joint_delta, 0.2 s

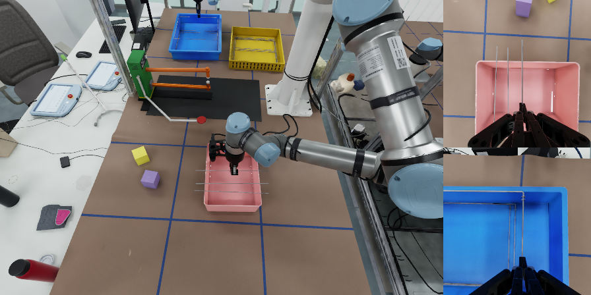R joints 83 -73 62 -72 133 9, 624 -813 120, 1 -1 -100, 2 -100 1, 4. L joints -57 -69 -116 -115 -127 -47, 340 618 156, 0 0 -100, 5 -100 0, 4. Camera 386 1100 1007, 1 -58 -82, -100 -4 2

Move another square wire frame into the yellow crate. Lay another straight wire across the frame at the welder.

R484464580471498518496 L500500500500500500496
